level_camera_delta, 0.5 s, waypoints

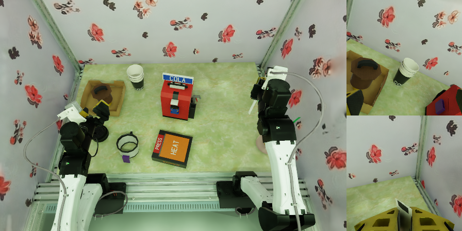R 331 583 473, 27 27 93, 96 -2 -27, 8. L -317 680 426, 3 12 99, 85 -52 4, 93. Camera 985, -1 87 49, 100 1 0

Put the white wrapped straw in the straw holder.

R568508463498540499497 L500500500
